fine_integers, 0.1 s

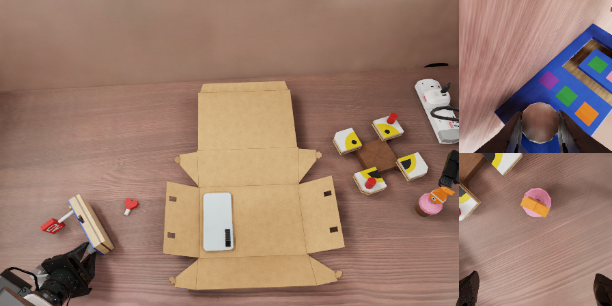R 288 -406 214, 14 -8 -99, -48 -88 1, 80. L 252 381 37, 80 -24 -54, 59 39 70, 26. Camera 10 55 898, 49 -1 -87, -4 -100 -1
28782,-40586,21413,29916,-7593,2413,8027,25212,38107,3727,12996,17392,4041,2647

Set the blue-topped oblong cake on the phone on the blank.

28788,-40589,21420,29915,-7596,2396,8004,25173,37870,3919,12967,17233,4061,0
